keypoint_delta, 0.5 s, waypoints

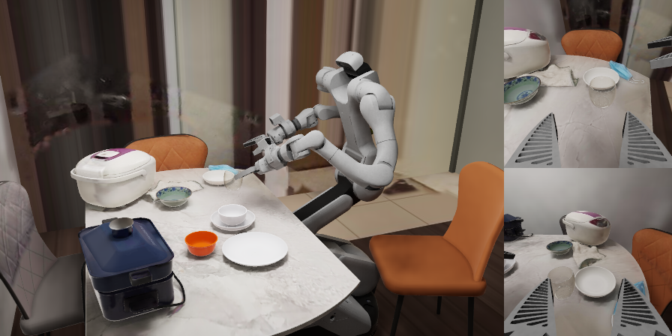R -9 658 2070, -87 38 -32, -35 -1 94, 119. L -20 696 1827, -58 56 59, 72 3 69, 118. Camera 817, 0 34 94, 100 0 0

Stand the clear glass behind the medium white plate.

R500500500498500504502500496 L489513562509482513496490514
